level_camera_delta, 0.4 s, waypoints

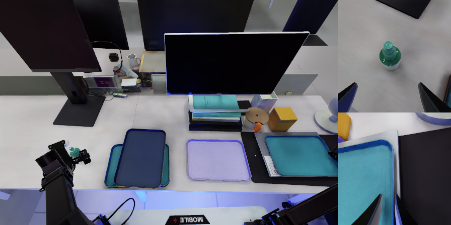R 773 789 355, -20 72 67, 96 28 -1, 18. L -444 712 306, -32 72 62, 89 0 46, 87. Camera 826, -2 78 62, 100 2 0

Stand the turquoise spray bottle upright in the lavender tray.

R500500500 L477546539500500500501
